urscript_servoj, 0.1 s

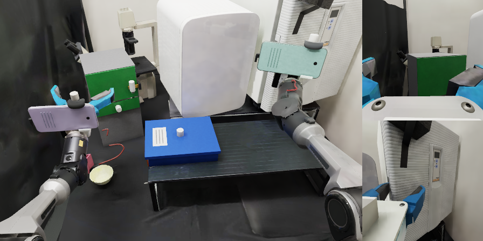R joints 4 76 -63 59 -31 78, 493 -388 421, 88 -46 14, -46 -89 0, 81. L joints -3 85 -50 -5 -43 144, 526 253 333, 96 -4 28, -4 -100 -2, 135. Camera -219 32 744, 79 -9 -61, -12 -99 -1
servoj([0.0749, 1.3289, -1.1068, 1.0253, -0.5472, 1.3639]) # right
rq_move(102) # right
servoj([-0.0501, 1.4783, -0.8662, -0.0873, -0.7449, 2.5120]) # left
rq_move(0) # left

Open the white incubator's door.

servoj([0.0268, 1.2180, -1.0002, 1.0110, -0.5111, 1.3762]) # right
rq_move(103) # right
